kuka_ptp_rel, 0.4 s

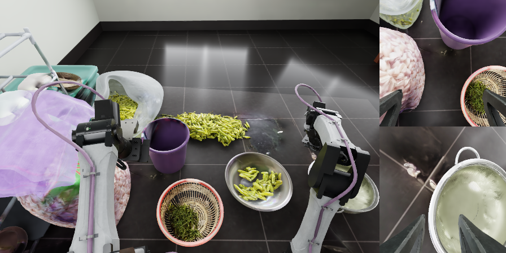R joints -20 125 112 -63 32 27, 419 -473 151, 2 -57 -82, -78 -53 34, 38. L joints 12 75 91 -79 7 11, 279 270 306, 47 -2 -88, -1 -100 2, 90. Camera -104 69 820, 70 2 -71, 2 -100 -1

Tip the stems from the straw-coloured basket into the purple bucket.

R: PTP_REL {A1 -0.03, A2 0.00, A3 0.09, A4 -0.09, A5 -0.02, A6 -0.03}
R: GRIP(38.7)
L: PTP_REL {A1 -0.57, A2 -2.82, A3 -3.62, A4 2.04, A5 0.27, A6 -2.75}
L: GRIP(84.6)
